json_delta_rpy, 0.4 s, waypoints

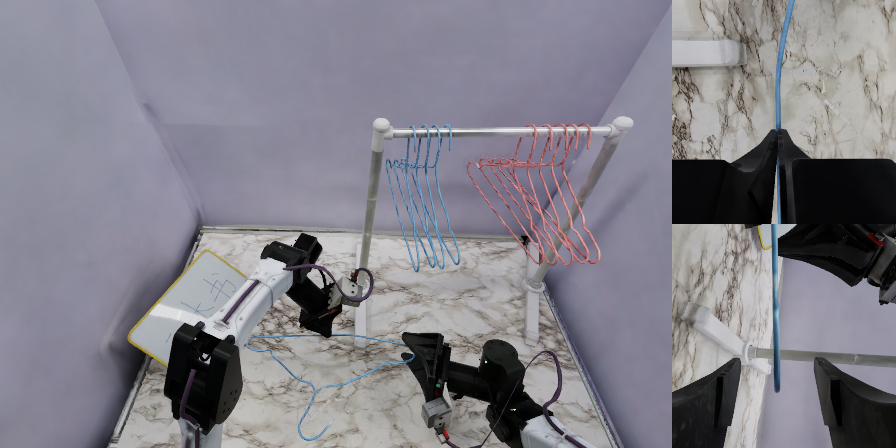R 280 -88 171, 30 94 -18, 21 12 97, 63. L 330 82 146, -20 -64 -74, -98 6 21, 3. Camera -47 62 896, 69 1 -72, 3 -100 1

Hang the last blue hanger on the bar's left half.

{"right": {"position": {"x": -5.3, "y": 7.8, "z": -2.4}, "rotation": {"roll": 1.0, "pitch": 0.6, "yaw": 3.4}}, "left": {"position": {"x": 0.5, "y": 0.5, "z": 1.0}, "rotation": {"roll": 0.1, "pitch": -0.6, "yaw": -0.2}, "grip": 0.00}}
